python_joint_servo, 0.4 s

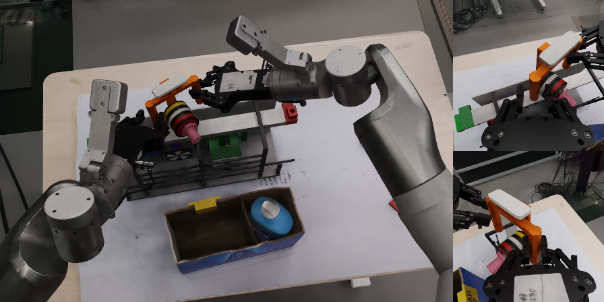R joints 58 30 -46 -68 41 31 54, 571 -19 298, 25 89 -37, 94 -31 -13, 14. L joints -40 33 40 -118 -96 46 59, 520 69 305, 78 -33 -53, -31 -94 13, 28. Camera 175 -16 1030, 35 -5 -93, -13 -99 0
right.servo_j([1.007, 0.520, -0.811, -1.192, 0.708, 0.535, 0.938])
right.gripper.move(0.014)
left.servo_j([-0.704, 0.583, 0.695, -2.052, -1.670, 0.811, 1.022])
left.gripper.move(0.028)

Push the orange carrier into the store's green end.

right.servo_j([1.008, 0.520, -0.810, -1.192, 0.709, 0.534, 0.938])
right.gripper.move(0.000)
left.servo_j([-0.711, 0.566, 0.711, -2.006, -1.630, 0.801, 0.974])
left.gripper.move(0.017)
